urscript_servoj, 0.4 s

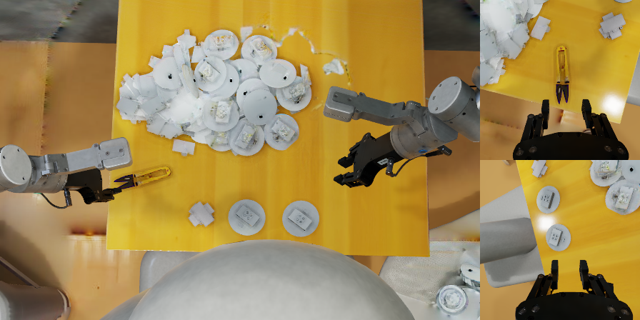R joints 40 54 -69 -94 29 41 56, 305 -146 157, -20 51 -83, 90 -24 -37, 27. L joints -8 68 48 -100 -16 18 -41, 286 255 96, 12 -45 -88, -96 -27 1, 42. Camera 124 22 1261, 17 1 -99, 4 -100 0
servoj([0.7033, 0.9471, -1.2055, -1.6454, 0.5134, 0.7180, 0.9798]) # right
rq_move(156) # right
servoj([-0.1450, 1.1934, 0.8433, -1.7533, -0.2793, 0.3103, -0.7126]) # left
rq_move(100) # left

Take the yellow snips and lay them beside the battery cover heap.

halt
